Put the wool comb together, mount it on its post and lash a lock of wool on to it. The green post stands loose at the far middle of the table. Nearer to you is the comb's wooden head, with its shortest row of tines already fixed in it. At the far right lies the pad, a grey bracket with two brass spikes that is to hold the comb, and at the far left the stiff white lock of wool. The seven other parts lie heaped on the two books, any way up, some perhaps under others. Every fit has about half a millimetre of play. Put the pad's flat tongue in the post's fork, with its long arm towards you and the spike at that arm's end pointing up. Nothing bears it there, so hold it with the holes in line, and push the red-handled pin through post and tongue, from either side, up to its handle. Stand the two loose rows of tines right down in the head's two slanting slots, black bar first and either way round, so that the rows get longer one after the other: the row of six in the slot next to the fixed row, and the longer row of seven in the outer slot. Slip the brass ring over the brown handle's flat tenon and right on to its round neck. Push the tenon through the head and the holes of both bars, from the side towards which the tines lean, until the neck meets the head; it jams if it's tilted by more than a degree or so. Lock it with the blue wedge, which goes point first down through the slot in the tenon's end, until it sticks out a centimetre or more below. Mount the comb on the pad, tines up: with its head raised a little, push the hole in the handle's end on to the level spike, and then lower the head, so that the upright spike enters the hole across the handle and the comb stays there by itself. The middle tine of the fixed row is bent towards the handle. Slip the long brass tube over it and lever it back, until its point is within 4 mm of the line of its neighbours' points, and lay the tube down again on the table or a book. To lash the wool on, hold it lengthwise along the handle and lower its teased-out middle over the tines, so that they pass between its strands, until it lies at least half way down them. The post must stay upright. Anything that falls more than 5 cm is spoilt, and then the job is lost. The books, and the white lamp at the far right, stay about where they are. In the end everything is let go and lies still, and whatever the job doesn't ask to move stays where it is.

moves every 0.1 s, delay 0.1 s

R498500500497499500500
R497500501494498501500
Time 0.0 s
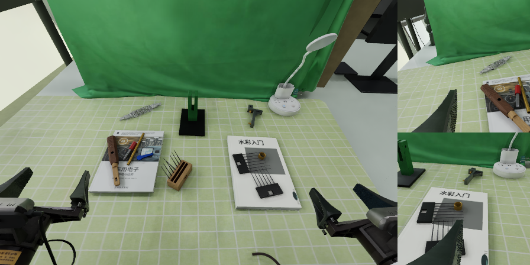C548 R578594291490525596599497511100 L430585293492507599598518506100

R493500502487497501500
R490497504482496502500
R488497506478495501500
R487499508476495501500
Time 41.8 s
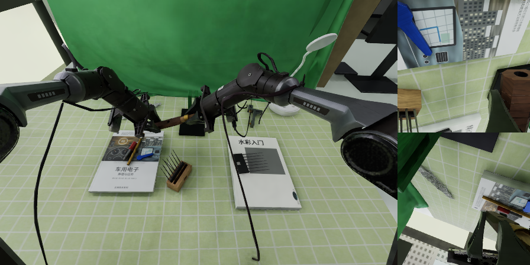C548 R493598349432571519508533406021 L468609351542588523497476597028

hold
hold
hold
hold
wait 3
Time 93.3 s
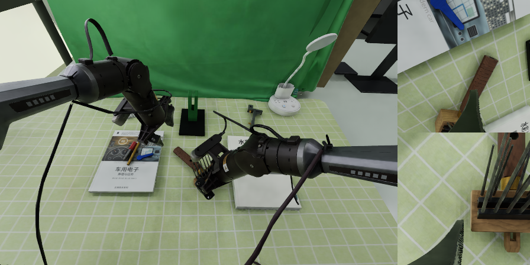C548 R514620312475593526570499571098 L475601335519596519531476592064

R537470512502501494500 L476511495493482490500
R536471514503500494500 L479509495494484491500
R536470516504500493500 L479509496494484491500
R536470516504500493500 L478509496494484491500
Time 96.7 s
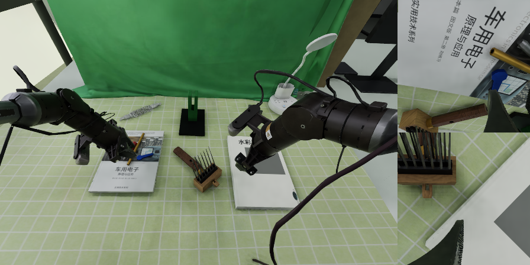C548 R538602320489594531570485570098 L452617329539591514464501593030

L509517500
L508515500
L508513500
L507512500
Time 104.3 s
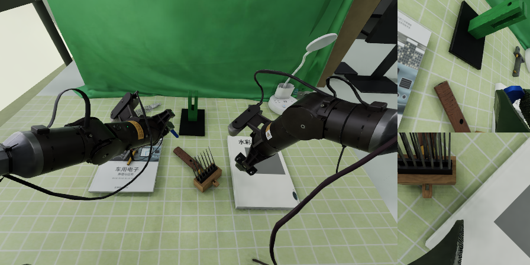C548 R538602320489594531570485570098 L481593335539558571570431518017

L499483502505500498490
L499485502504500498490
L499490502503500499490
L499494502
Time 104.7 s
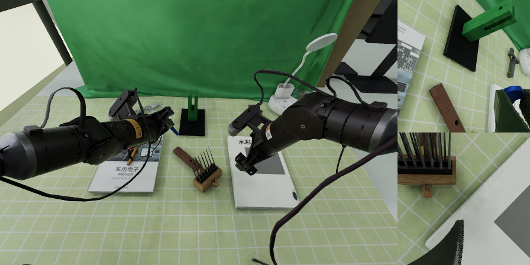C548 R538602320489594531570485570098 L481589335540555573569430515017

L500497502
L499498502
L499498502
L499498502
hold
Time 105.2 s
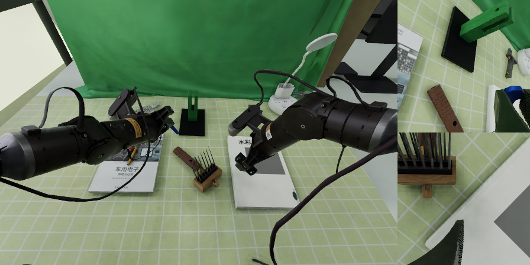C548 R538602320489594531570485570098 L481589335541554573569429514017

hold
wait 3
L503499498501502500490
L506498495503504501490
L513494489507509502490
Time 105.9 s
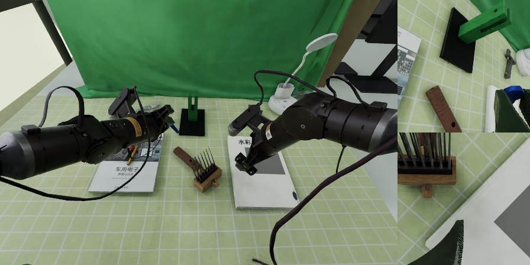C548 R538602320489594531570485570098 L481588336541553574569429513017

L518492483510513503490
L523493477513516505490
L525493474515517506490
L525495473516517507490
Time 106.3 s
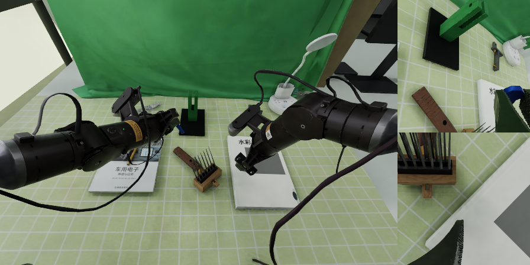C548 R538602320489594531570485570098 L487584330551545574572431492017

L523497473516516506490
L523501474516516507490
L523505475516516508490
L523512476515515509490
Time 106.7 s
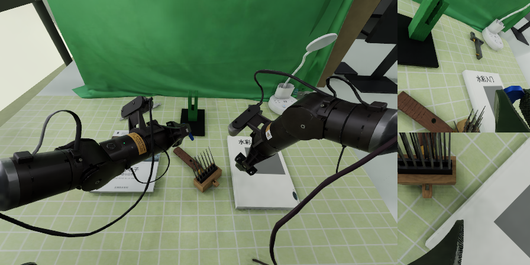C548 R538602320489594531570485570098 L495582323561535571573441466017

L523519477514515510490
L524530479513514513490
L525538480512513515490
L524543483511512516490
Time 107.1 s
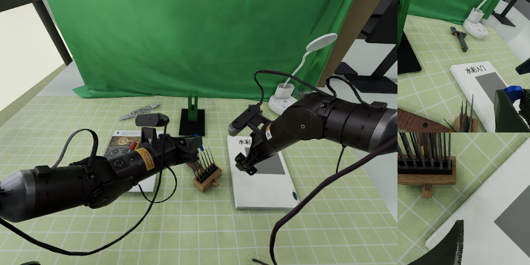C548 R538602320489594531570485570098 L503588316569531565572457445017

L522544485510511516490
L515535489507508512490
L513533490506507511490
L511531492505506510490
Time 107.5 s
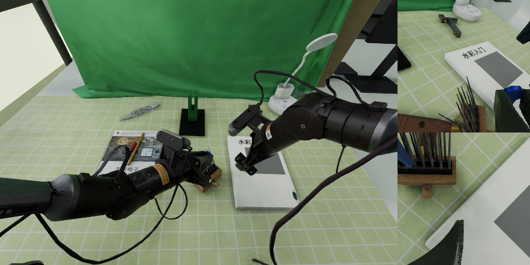C548 R538602320489594531570485570098 L509598313571534561570473434017

L511530492505506510490
L508526493504504508490
L506522493503503506490
L504520494502502505490
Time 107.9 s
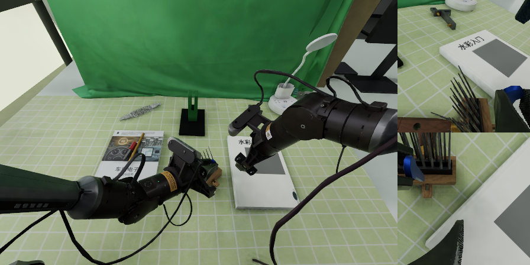C548 R538602320489594531570485570098 L513604312572536560568483429017

L502519495501502504490
L501518495500501504490
L501518495500501504490
L500516494499501504490
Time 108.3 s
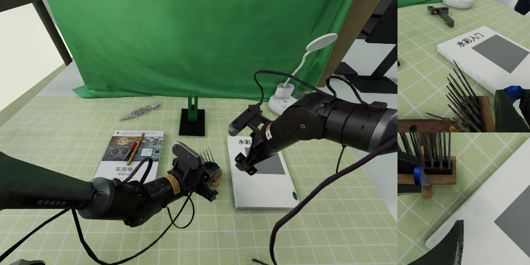C548 R538602320489594531570485570098 L514607312572537559567486427017

L500516494499501503490
L499515495
L499514495
L498512495
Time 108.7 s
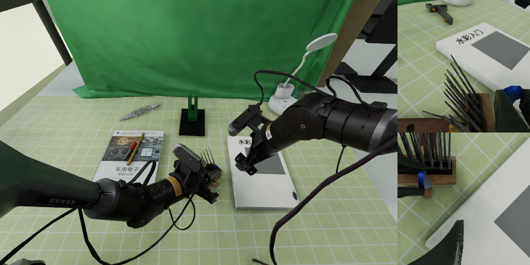C548 R538602320489594531570485570098 L514609312572537559567487427017

L497511495
L497510495498500503490
L497510494498500503490
L497510495498500503490
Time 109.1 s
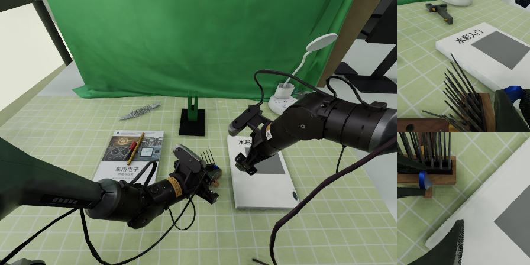C548 R538602320489594531570485570098 L514609312572537559567487427017

L498509496
L499507497
L499504498
L499502499
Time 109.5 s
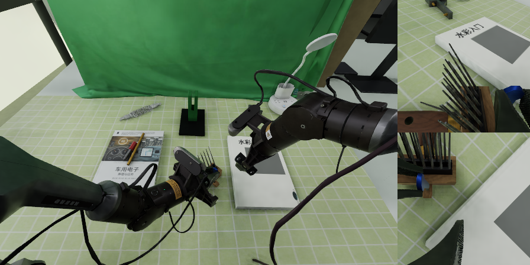C548 R538602320489594531570485570098 L514611310571539559567488427017

hold
hold
hold
hold
hold
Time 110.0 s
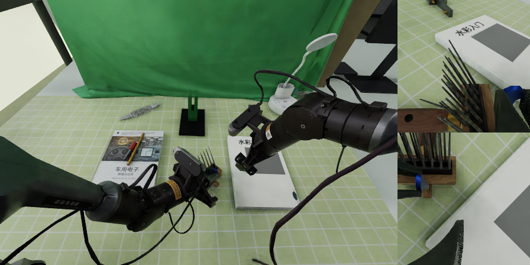C548 R538602320489594531570485570098 L514612310571540559567488427017

hold
L501501499
L501502499
L501504499500501500490
L501504499
L502502500
hold
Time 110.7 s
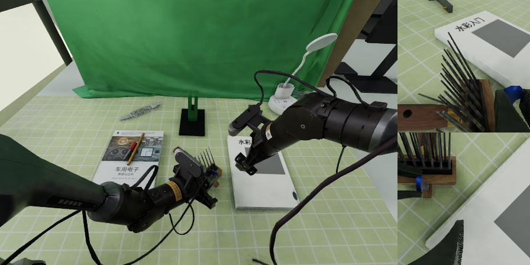C548 R538602320489594531570485570098 L514613310570541558567488427017

hold
hold
hold
hold
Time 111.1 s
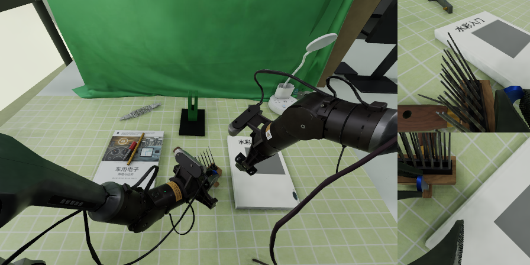C548 R538602320489594531570485570098 L514613310571540558567488427017

L500499500
L500499500
L500500501
hold
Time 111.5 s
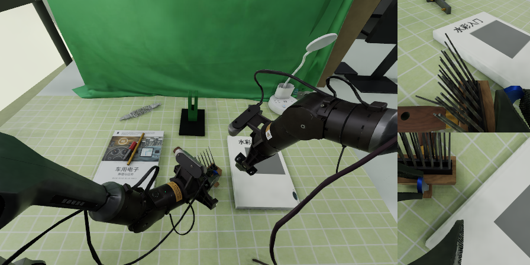C548 R538602320489594531570485570098 L514613310571540558567488426017

L500501501
L499501500499500501490
L500501500
L500502500
L500502500
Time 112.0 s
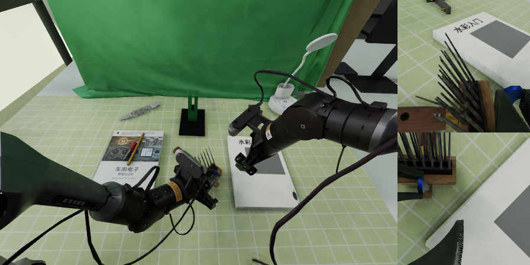C548 R538602320489594531570485570098 L514614310571540558566488426017

L500502501
L500502501
hold
L500503500
L501504500
L501504500
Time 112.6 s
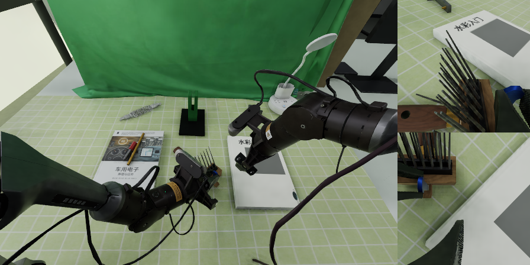C548 R538602320489594531570485570098 L514615310571541558567488426017

L501503501499500501490
hold
hold
hold
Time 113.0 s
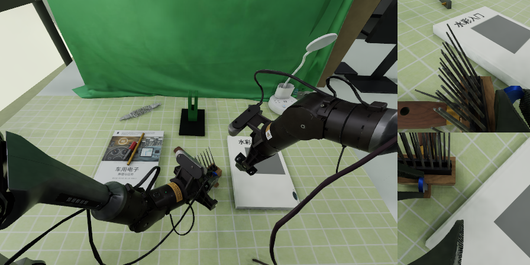C548 R538602320489594531570485570098 L514615310570542557567488427017

hold
L500501500501500498490
L499501500502499497490
L499500499502499497490
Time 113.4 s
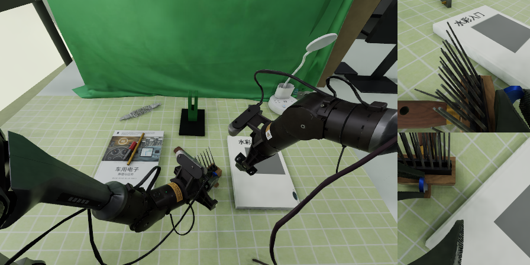C548 R538602320489594531570485570098 L514616310571542557567488427017

L498498499502499497490
L498498498
L498498498
L499499499
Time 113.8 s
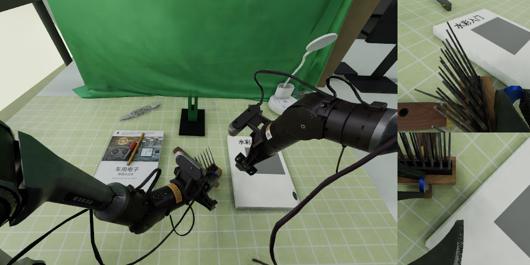C548 R538602320489594531570485570098 L514616310571539558567488426017

L499500499
L499499498
L499499499
hold
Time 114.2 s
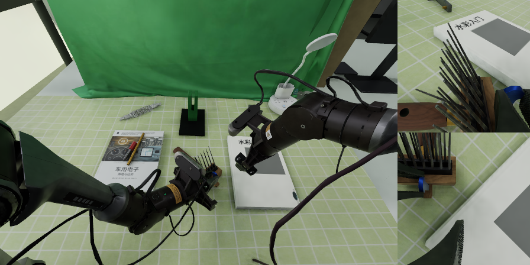C548 R538602320489594531570485570098 L514615310571539558567487427017

hold
hold
L500500499500500500514
L500501499500500500507
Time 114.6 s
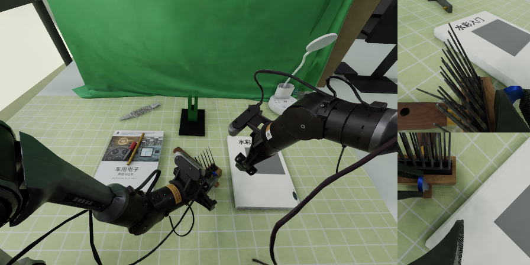C548 R538602320489594531570485570098 L514615310571538559567487427019

hold
hold
hold
hold
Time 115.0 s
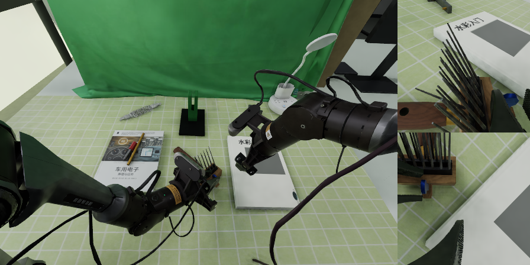C548 R538602320489594531570485570098 L514616310571538559567487427024

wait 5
L500496500
L500492500
L501487501500500500476
L503483502500500500476
L505485505500500500489
L507488507
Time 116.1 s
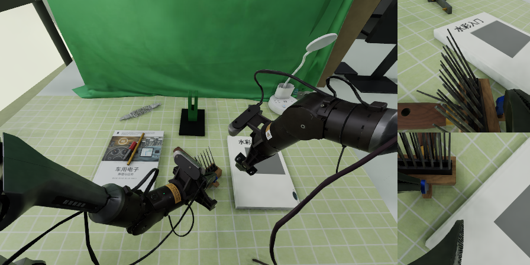C548 R538602320489594531570485570098 L514613310571539558567487427000

L506492506
L504494504
L502498503
L502501503
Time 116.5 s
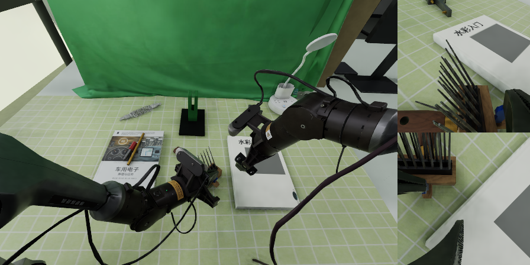C548 R538602320489594531570485570098 L515612310571539558567487427000

L502503503
L501503503
L501501503
L501500503
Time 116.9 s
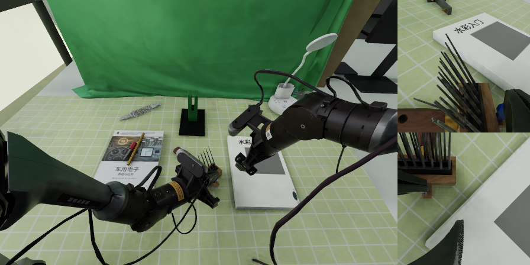C548 R538602320489594531570485570098 L515614311571539558567487427000

L500500503
L500499503
L500498503
L500498503
